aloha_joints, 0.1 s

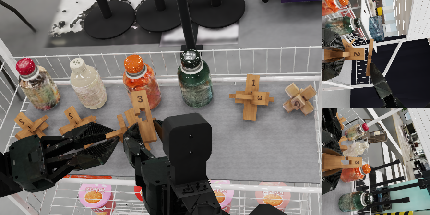R joints -10 -39 42 -121 -61 18 -31, 502 -21 182, 82 46 -33, 38 -88 -29, 24. L joints -38 42 -80 -66 52 -40 -29, 511 55 135, 42 -91 -4, -90 -41 -13, 8. Camera 151 -202 733, 56 24 -79, 14 -97 -19
[-0.656, 0.729, -1.403, -1.146, 0.910, -0.704, -0.500, 0.08, -0.178, -0.675, 0.736, -2.108, -1.061, 0.314, -0.541, 0.26]

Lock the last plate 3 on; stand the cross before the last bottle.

[-0.656, 0.729, -1.403, -1.146, 0.910, -0.704, -0.500, 0.00, -0.168, -0.673, 0.742, -2.123, -1.052, 0.290, -0.514, 0.00]
